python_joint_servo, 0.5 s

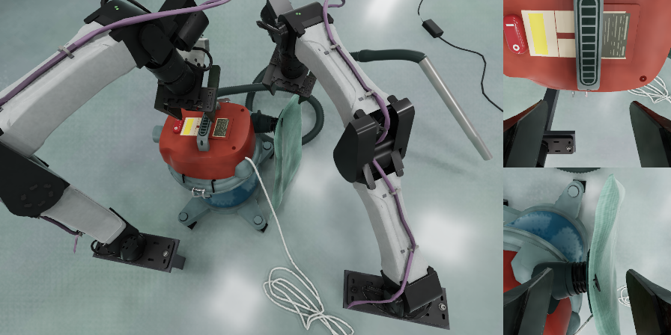R joints 35 144 149 -76 12 47, 443 -17 440, 38 1 -92, -22 -97 -10, 69. L joints -26 94 93 -73 -7 -25, 293 175 518, 30 -1 -95, 1 -100 2, 77. Camera -43 -63 1000, 41 16 -90, 18 -98 -9
right.servo_j([0.605, 2.521, 2.609, -1.327, 0.209, 0.813])
right.gripper.move(0.069)
left.servo_j([-0.445, 1.642, 1.623, -1.269, -0.118, -0.442])
left.gripper.move(0.077)

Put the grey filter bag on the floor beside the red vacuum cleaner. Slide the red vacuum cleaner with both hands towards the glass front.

right.servo_j([0.614, 2.568, 2.682, -1.418, 0.237, 0.843])
left.servo_j([-0.457, 1.654, 1.614, -1.265, -0.143, -0.473])
left.gripper.move(0.076)
